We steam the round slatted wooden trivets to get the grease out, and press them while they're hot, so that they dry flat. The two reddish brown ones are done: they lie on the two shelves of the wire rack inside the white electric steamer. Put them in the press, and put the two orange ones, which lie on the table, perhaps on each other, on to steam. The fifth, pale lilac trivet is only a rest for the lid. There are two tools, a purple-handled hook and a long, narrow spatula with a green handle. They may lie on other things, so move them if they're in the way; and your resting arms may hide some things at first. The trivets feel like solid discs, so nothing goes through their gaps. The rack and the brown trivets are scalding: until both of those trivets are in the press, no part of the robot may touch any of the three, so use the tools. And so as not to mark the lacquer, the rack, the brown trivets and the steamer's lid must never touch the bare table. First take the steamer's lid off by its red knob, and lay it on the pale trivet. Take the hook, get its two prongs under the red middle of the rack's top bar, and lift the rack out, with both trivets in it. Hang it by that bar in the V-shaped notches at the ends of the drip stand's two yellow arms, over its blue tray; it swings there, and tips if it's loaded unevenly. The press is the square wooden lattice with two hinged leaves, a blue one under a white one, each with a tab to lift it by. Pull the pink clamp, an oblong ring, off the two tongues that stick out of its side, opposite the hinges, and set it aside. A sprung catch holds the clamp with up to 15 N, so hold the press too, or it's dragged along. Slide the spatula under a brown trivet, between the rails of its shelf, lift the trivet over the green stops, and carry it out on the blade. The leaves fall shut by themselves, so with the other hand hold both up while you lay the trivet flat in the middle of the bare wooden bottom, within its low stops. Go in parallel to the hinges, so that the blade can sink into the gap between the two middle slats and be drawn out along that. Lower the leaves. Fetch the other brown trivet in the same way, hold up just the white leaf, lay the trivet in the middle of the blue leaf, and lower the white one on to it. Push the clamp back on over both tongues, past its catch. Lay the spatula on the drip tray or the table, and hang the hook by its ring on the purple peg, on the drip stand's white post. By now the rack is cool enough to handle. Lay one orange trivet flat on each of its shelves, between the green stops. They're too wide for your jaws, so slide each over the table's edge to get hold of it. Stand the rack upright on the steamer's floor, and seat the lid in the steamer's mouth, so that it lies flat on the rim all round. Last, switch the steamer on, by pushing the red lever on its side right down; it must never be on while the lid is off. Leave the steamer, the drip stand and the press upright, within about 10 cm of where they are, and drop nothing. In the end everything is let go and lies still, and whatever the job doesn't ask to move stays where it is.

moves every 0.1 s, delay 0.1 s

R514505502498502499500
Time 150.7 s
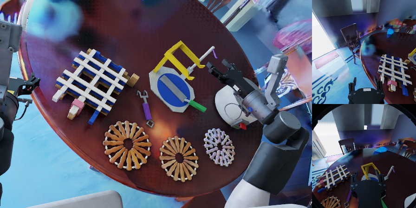C551 R603597368452527584587500549071e622624248 L471629333490558581599502511071e482621205

R529510505495504499500
R528510505495504499500
R528509505495504498500
R531510505495504498500
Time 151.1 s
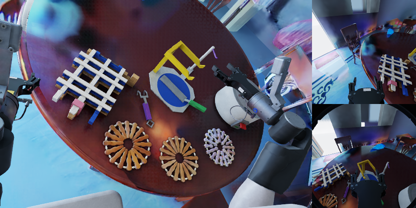C551 R612600369457532584589502545071e626623249 L471629333490558581599502511071e482621205

R536510506495505498500
R536511505494505498494
R536511506494505498494
R536511506494505498495
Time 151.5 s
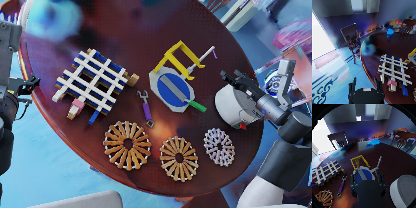C551 R625604371463540584592503539067e632621251 L471629333490558581599502511071e482621205

R536511506494505498500
R536511506494505498500
R535511506494505498500
R535511506494505498495
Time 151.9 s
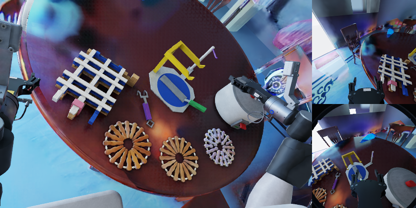C551 R640609373470548582594503533065e639618253 L471629333490558581599502511071e482621205

R536511505494505498495
R536510505494505498500
R536510506494505498500
R536510506495505498500
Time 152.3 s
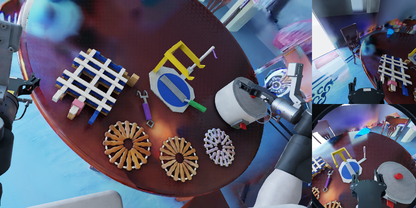C551 R654614375477556580597503526060e645614256 L471629333490558581599502511071e482621205

R535511505495506499500
R535511505494505499494
R536510506494505498494
R536510506494505498500
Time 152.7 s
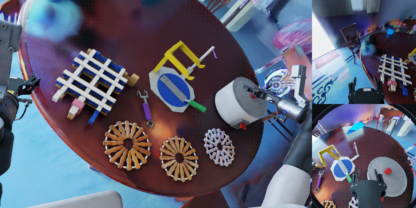C551 R668618377484563576598503518057e651610259 L471629333490558581599502511071e482621205

R535511506494505498500
R534510506495505498500
R529508505495504498500
R522506504496503499500
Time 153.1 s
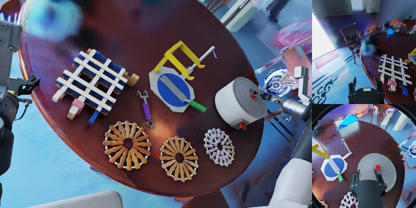C551 R681623379491569572599502511055e655604263 L471629333490558581599502511071e482621205

R518504503497503499495
R516504503498502499495
R513503502498502499500
R511503502
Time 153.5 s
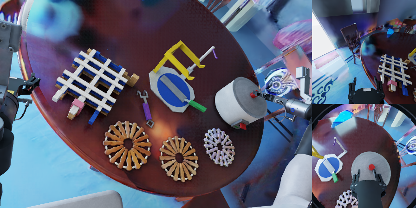C551 R688625380494572569600501508051e658601266 L471629333490558581599502511071e482621205

R509503502499501499500
R508502501499501499500
R508501501499501499500
R508502501499501500500
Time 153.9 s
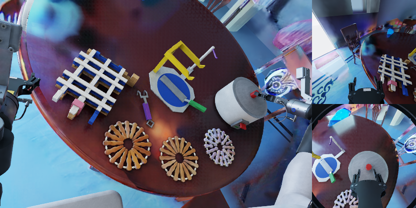C551 R692626381495573568600500506051e659599268 L471629333490558581599502511071e482621205

R508502501498501500500
R505501501
R502499501e497502504
Re496503503
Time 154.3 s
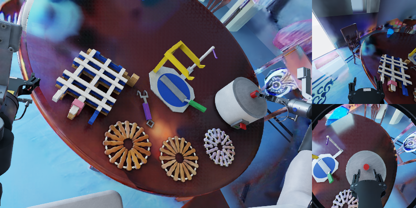C551 R695627381497575567600500505051e660598269 L471629333490558581599502511071e482621205

R498500501
hold
hold
R498508506
R498513510
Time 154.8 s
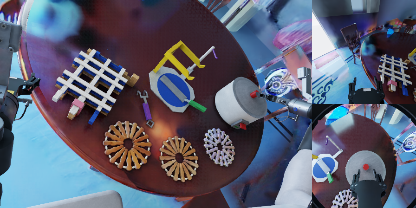C551 R695627381497574567600500505051e659598270 L471629333490558581599502511071e482621205

R497514510
R499508506
R499507504
R499507505
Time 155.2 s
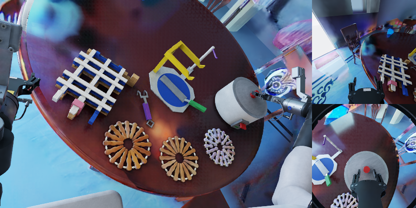C551 R694631384496574567600500505051e657599272 L471629333490558581599502511071e482621205

R499507505
R499506505
R499506504
R499507504
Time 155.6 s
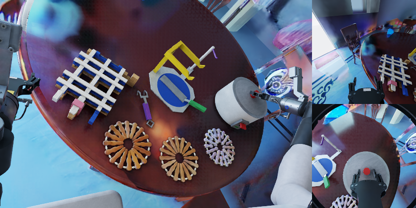C551 R694633386496574567600500505051e656599274 L471629333490558581599502511071e482621205

R499507504
R499504503
hold
hold
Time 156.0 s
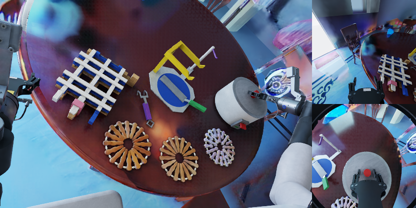C551 R693635387496574567600500505051e656599275 L471629333490558581599502511071e482621205

hold
hold
R500501500500501500460
R500501500500501500460
R500500500500500500462
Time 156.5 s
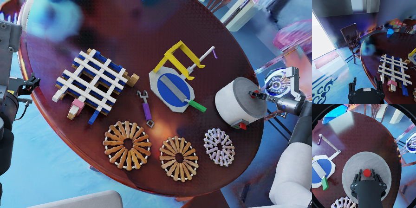C551 R694635387497574567600500505033e655599275 L471629333490558581599502511071e482621205

R500499500500500500474
R500499500500500500474
R500499500500500500474
R500489499
R500479499
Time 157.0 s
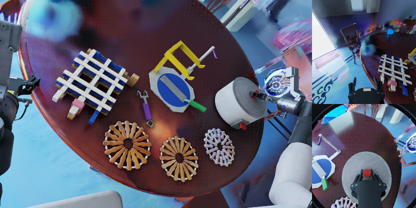C551 R693635387497575566600501505028e655599275 L471629333490558581599502511071e482621205

R499477496
R497482492
R492490480
R487495470
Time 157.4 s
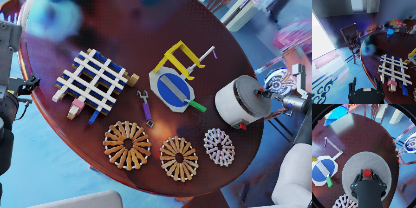C551 R692628385497575567600500504028e657599272 L471629333490558581599502511071e482621205

R485500466
R485501466
R485500466
R484501465
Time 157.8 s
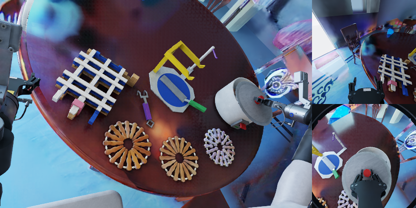C551 R686627372497574567600500504028e656605261 L471629333490558581599502511071e482621205

R490501476
R490501476
R487499470
R484501465
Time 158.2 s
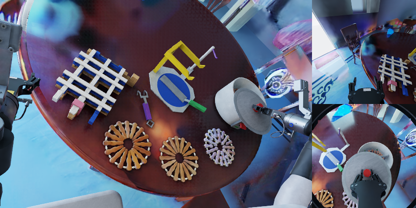C551 R681627361497574567600500505028e653609251 L471629333490558581599502511071e482621205

R490501476
R490501476
R487499470
R484500465
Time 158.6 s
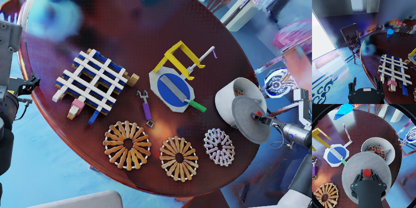C551 R675627351497574567600500505028e650612240 L471629333490558581599502511071e482621205

R490500476
R490502476
R486503470
R484505465e484498462
